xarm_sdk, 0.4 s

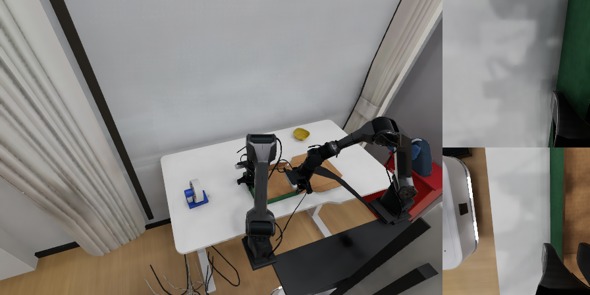R 201 8 68, 2 11 -99, 100 -2 2, 26. L 304 202 24, -3 1 -100, 5 -100 -1, 8. Camera -323 530 961, 70 -20 -69, -28 -96 -1
right.set_servo_cartesian([201.5, 8.2, 68.2, 178.7, -6.6, 88.9])
right.set_gripper_position(218)
left.set_servo_cartesian([303.7, 202.4, 24.4, -179.5, 1.5, 3.1])
left.set_gripper_position(69)

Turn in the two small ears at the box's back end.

right.set_servo_cartesian([198.4, -19.6, 79.1, 179.2, -7.2, 63.6])
right.set_gripper_position(107)
left.set_servo_cartesian([303.7, 202.4, 24.4, -179.6, 1.6, 3.1])
left.set_gripper_position(0)
